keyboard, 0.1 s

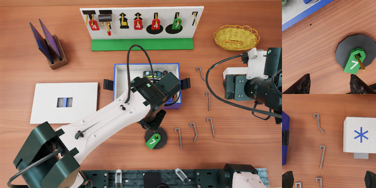R 283 579 226, -2 87 50, 100 0 4, 81. L 9 691 138, 0 100 -4, 88 -2 -47, 47. Camera 795, -1 95 32, 100 1 0

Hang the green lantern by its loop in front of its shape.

R> x1 L> a7 r3 w21 i1 q5 l1 z5
